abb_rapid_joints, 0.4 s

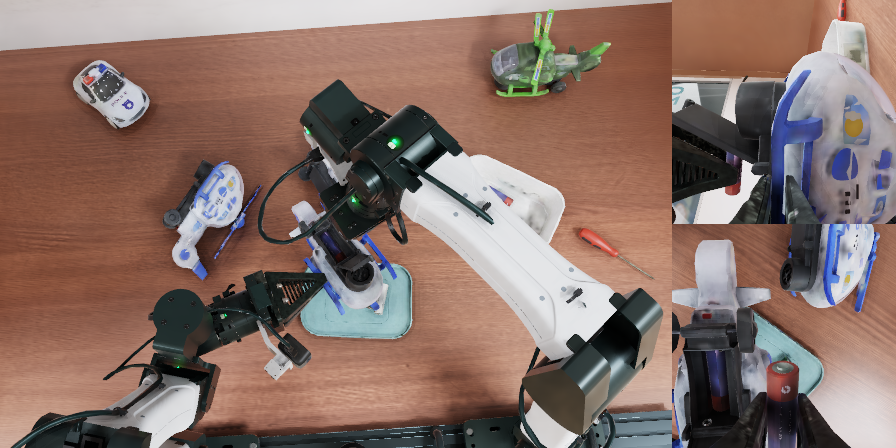R joints 37 107 106 -79 0 8, 305 -12 213, 14 10 -99, 50 -87 -2, 13. L joints -14 78 5 67 55 93, 222 49 169, 35 -94 -5, -4 4 -100, 5. Camera 54 33 900, 32 -2 -95, -6 -100 0
T_ROB_R: MoveAbsJ [36.9,106.6,106.1,-79.1,0.0,8.1], vmax, fine, tool0;
T_ROB_R: g_MoveTo 13.3;
T_ROB_L: MoveAbsJ [-14.3,77.9,5.4,67.4,55.3,93.3], vmax, fine, tool0;
T_ROB_L: g_MoveTo 5.3;

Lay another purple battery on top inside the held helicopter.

T_ROB_R: MoveAbsJ [40.8,104.6,104.4,-76.6,-2.2,11.0], vmax, fine, tool0;
T_ROB_R: g_MoveTo 8.9;
T_ROB_L: g_MoveTo 0.0;
